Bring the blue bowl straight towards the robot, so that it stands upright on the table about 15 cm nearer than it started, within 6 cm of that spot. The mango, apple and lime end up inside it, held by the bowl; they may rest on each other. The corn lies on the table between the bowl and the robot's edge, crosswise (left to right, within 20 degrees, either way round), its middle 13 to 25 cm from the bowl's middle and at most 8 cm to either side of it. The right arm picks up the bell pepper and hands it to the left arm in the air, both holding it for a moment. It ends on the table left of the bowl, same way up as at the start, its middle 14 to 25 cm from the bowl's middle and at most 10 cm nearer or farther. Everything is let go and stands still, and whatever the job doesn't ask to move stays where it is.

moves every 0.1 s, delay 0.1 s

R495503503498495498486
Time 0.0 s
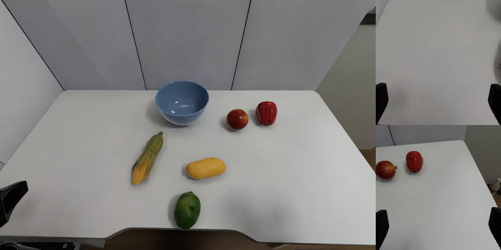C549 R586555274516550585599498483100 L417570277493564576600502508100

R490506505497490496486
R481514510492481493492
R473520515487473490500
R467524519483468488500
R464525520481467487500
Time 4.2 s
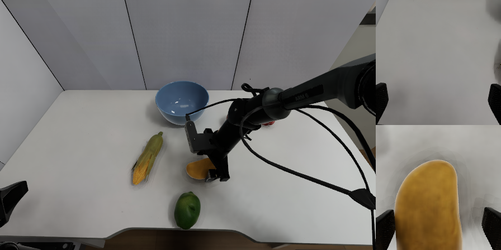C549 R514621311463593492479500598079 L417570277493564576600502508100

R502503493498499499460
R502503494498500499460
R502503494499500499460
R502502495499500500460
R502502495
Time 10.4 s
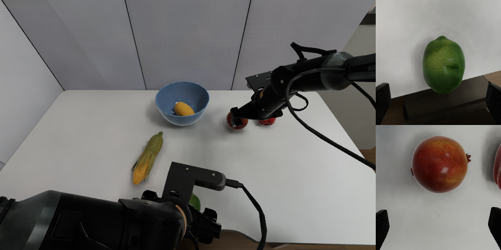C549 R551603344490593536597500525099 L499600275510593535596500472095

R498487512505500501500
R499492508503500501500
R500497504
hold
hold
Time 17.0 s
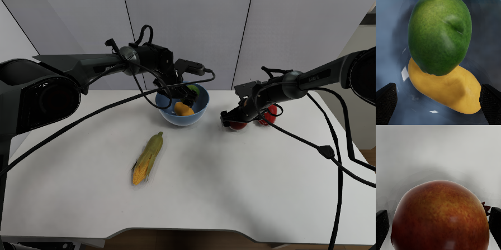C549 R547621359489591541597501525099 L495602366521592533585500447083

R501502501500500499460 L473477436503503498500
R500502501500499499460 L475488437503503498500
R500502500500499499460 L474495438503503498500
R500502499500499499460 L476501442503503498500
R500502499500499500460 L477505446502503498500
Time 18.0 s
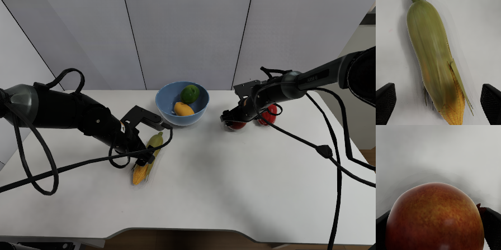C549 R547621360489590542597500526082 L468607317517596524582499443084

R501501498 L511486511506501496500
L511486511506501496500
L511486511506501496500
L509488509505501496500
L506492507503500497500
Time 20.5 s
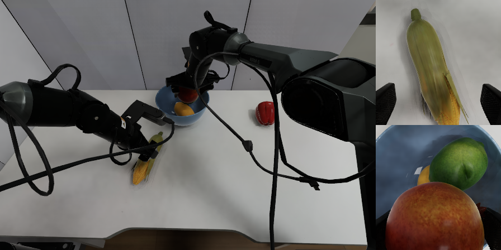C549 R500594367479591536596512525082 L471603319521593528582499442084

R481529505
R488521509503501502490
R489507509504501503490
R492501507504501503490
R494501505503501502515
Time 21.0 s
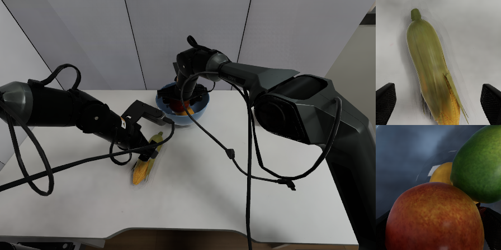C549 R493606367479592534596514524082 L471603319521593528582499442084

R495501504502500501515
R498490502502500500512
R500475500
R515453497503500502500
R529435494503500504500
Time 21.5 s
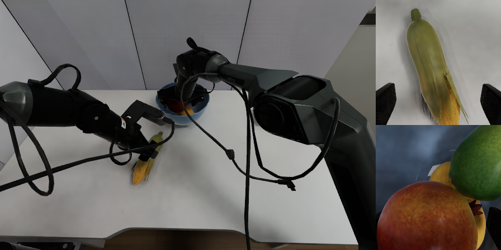C549 R494605367479592534596514523095 L471603319521593528582499442084

R544428492508500511505
R555430492512500517505
R561439493517502518500
R563443495521505517500
R568461494523510512500
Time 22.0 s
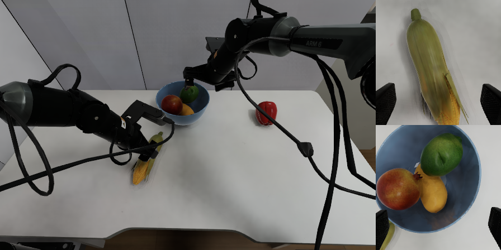C549 R516581361466584543593526524099 L471603319521593528582499442084

R572477493523514508500
R574499494520517502500 L500500500498496501500
R574513494517519497500 L499500500496492501500
R572525495513519491500 L499501499493483503500
R570531495509520487500 L498503496490478505500
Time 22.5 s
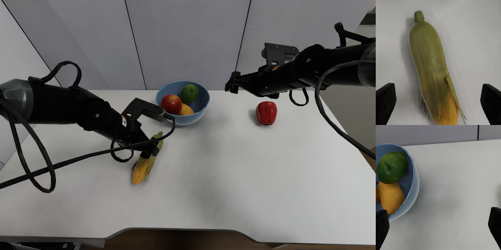C549 R546582355473570567596526511099 L471602320520594528585497448084

R564535496505518484500 L497504496491479506500
R561537496502517482500 L497504496493482506500
R549532497500513483500 L497503496496490504500
R538526499499510486500 L497503496498495503500
R521511502501506491500 L498503497
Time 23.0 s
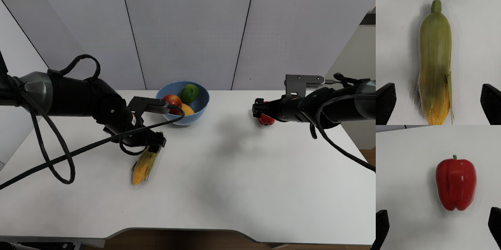C549 R570599350504571570599505489099 L471602320509597524596498471084

R510502504502503495500 L498503497
R504497505502501498500 L498503497
R500496505 L498503497
R500496505 L499502497
R500496505 L499502498
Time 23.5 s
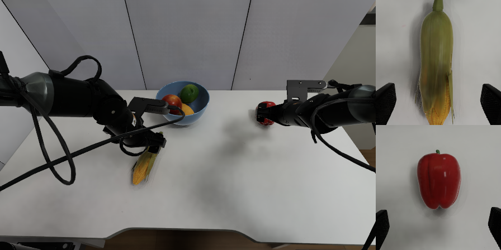C549 R574602349510571570599500486099 L471603320508597523596499471084

R500496505
R500496505
R500496505
R499497504
R499498502
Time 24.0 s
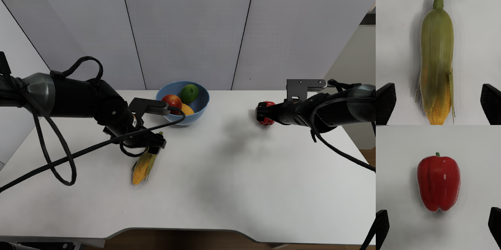C549 R574601350511570570599499486099 L471603319508597523596500471084

hold
hold
hold
L499508499
L499516498
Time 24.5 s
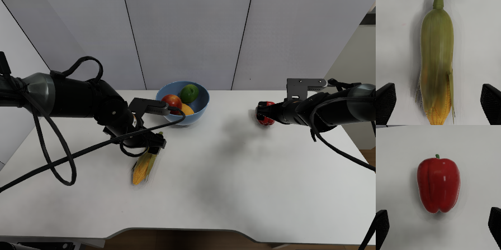C549 R574601351511570570599500485099 L470603319507597523596500471084

L500532499
L502544503501499499500
L504543507
L505537510
L505524510502499498500
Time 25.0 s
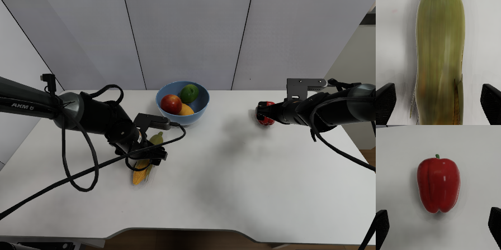C549 R574601351511570570599499485099 L470618319505598521596501471084

L503515508502499498500
L502507506
L502503506
L501501505501500498460
L501500504501500498460
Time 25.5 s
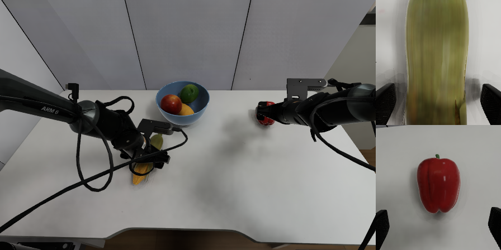C549 R574601351511570570599499485099 L471624320505597522596501471077

L501499504501500498460
L502499504501500498460
L501499503501499498460
L501499503501499498460
L501499502501499499460
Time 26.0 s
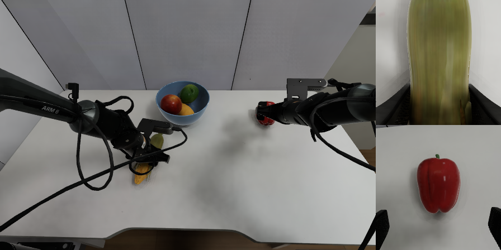C549 R574601351511570570599499485099 L471624321506597523596500471049

hold
hold
hold
hold
L500488499
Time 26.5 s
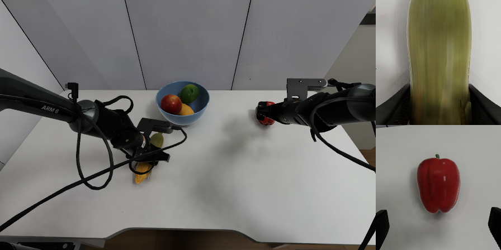C549 R574601351511570570599499485099 L471624321507597523596500472049

L501477498
L509476489498510501490
L518480479497520503490
L526487472497533503490
L530492470497541502490
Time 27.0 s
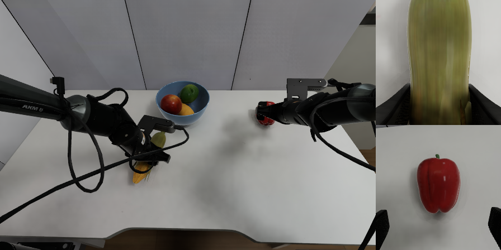C549 R574601351511570570599499485099 L473618317508598520592500461049

L532495468498545501490
L534497465498547500490
L534498465499546499490
L533499465499545499490
L529500468500542498490
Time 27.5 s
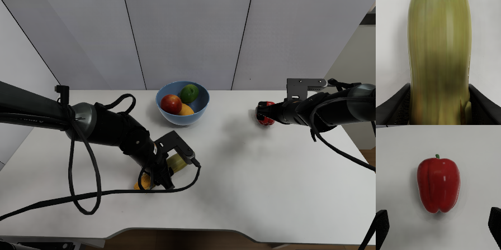C549 R574601351511570570599499485099 L486617304518598509552499415049

L526501471500540498490
L523503475500535497490
L522504476500530497490
L518511480499519498490
L515517484499510499490
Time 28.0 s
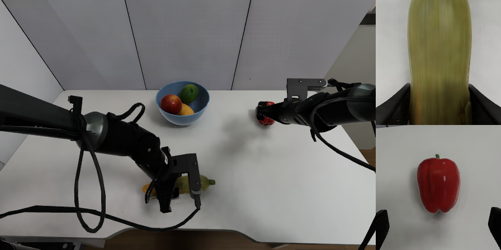C549 R574601351511570570599499485099 L495619294524597499505498400049

L510515491500504499490
L507509496
L504504498500501499532
L502502497500501500532
L502501496499501500526
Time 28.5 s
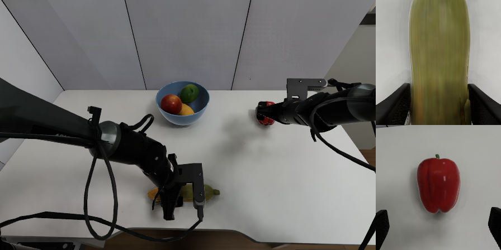C549 R574601351511570570599499485099 L497623291525597498500498400064

L501501496499501501507
L501501496
L501501497
L501501498
L501490499
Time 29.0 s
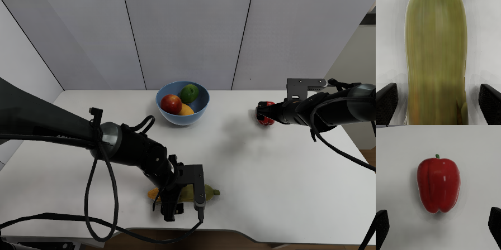C549 R574601351511570570599499485099 L498623291524597498500498400080

L501479500
L500458508502499498500
L500441517504498496500
L499434533506498495460
L496435546507498496460
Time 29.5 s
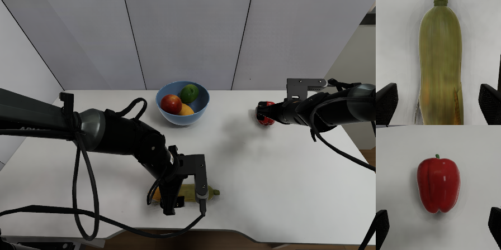C549 R574601351511570570599499485099 L499611293527596500500500400073

L494447560506497499469
L492458568506497501488
L491472574505497503500
L490484576504497505500
L491492574503497506500
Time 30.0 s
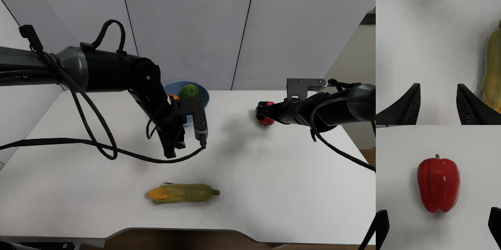C549 R574601351511570570599499485099 L499592320528595509505508400035

L491495571503498506500
L491497556502498505500
L492498542502499504500
L494499523
L495498511
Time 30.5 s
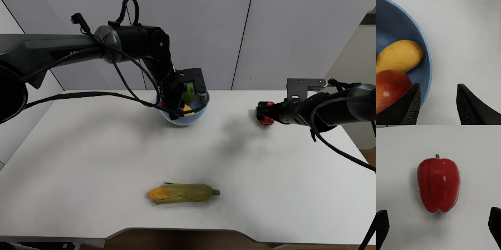C549 R574601351511570570599499485099 L497591345522597514508512401035

L496498504
L496498502
L496498502
L496498502
L497498502
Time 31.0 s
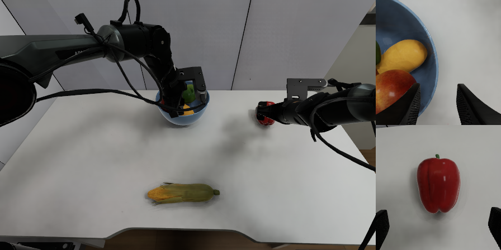C549 R574601351511570570599499485099 L497591346521597514508512401035

L498498502
L499498501
hold
hold
hold
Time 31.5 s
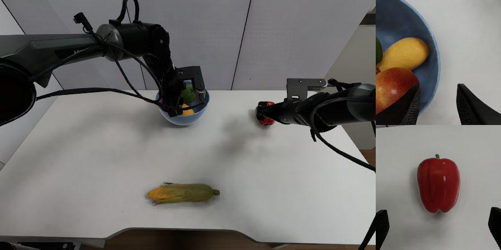C549 R574601351511570570599499485099 L496591347521597514508513401035

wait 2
R501508504 L504512502
R502516507 L508525504
R504532517500499500500 L511540507
R506543526501498500500 L514550508
R506541531 L512540505
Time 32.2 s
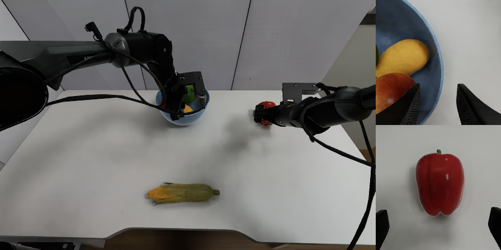C549 R575608354510571570599499486099 L498598349521597514508513401035

R505534533 L510526502
R504521525 L507513501
R504512516 L506507500
R503505508 L505505499500501499465
R502502505 L505505499500501499465
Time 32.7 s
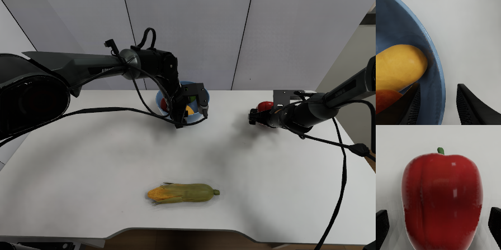C549 R576620363509571570599499488099 L499606350520597514508512401028

R502501503501500500460 L505505499500501499481
R502500502500500500460 L504504499
R502500501500500500460 L504504498
R502500501500500500460 L503504498
R502500500500500500460 L502504498
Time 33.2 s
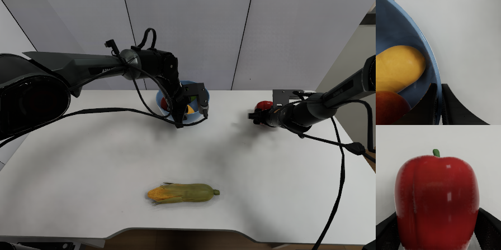C549 R576621364509570570599500488067 L500606350521597515507514401004

R502500500500500500460 L502504497
R501500500500500500460 L501504497
L501504498
L501504497
L500503497
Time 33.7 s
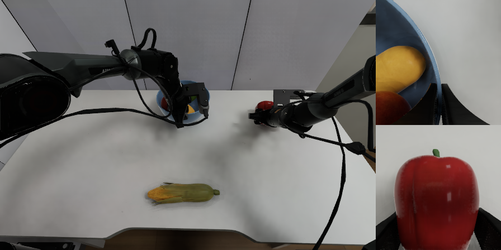C549 R577621364509570570599499488067 L500606350521596515507514401004

L500503497
L500503498
L500503498
L500503498
L500502498
L500502498
L500502498
L500502498
L500502498
L500502498
L500502498
L500502498
L500502499
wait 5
R500489500 L500501488
R500477500 L500501478
R494465497 L500501462
R489458495 L501500450
R482460492500493499490 L498499445498498501497
R476465489499485498490 L495499444498497502497
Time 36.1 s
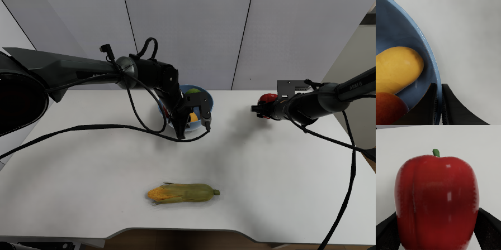C549 R576610364510570571599499487067 L502607339524596517505516401004

R469466485499477496490 L493499446498497502497
R464466480498473494490 L492499447498497502497
R458468477498470492490 L491499452498498503497
R455470475498469492490 L491499457499498503497
R453476473498469492490 L491499471499497503497
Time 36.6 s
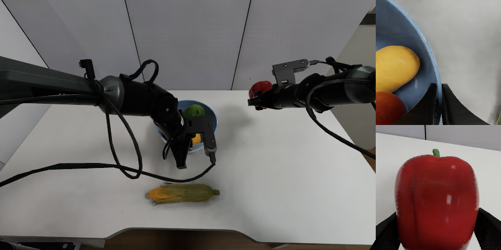C549 R564594359492570571598493518067 L503606318525595516506515401004

R452480472498468492490 L491499483499498503497
R451484473498468493490 L490498493499498503527
R451486474499469494490 L490498496499498503527
R450487475499469495490 L490484499500498501518
R450487475500469495490 L494466505503499498500
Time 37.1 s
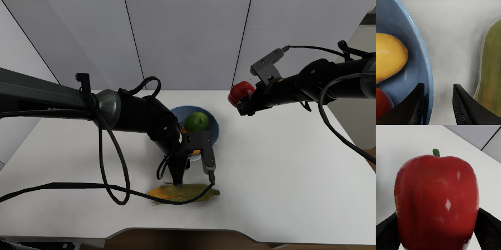C549 R546587349471574561580484558067 L500610309519597512506511401029

R451489475500469496490 L487449509511498495500
R451490474500469496490 L478437513517498492500
R451491474500469497490 L477442517528501485500
R451493474500469497490 L481450522537504480500
R452496474499469497490 L484453526538505470500
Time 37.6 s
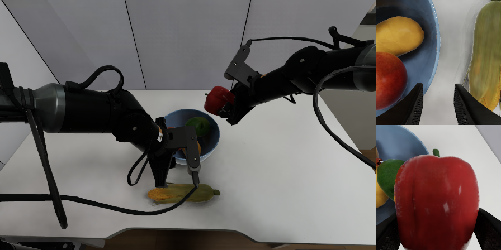C549 R527583341453576545547478586067 L491599306524594523508522403030

R452499473499469498490 L486450525534506463500
R453499472499468498490 L488447529528504464540
R467500479499478499490 L492452520516505469540
R467499479500478500490 L490451515510507467540
R463499478500476500490 L485452510500509465536
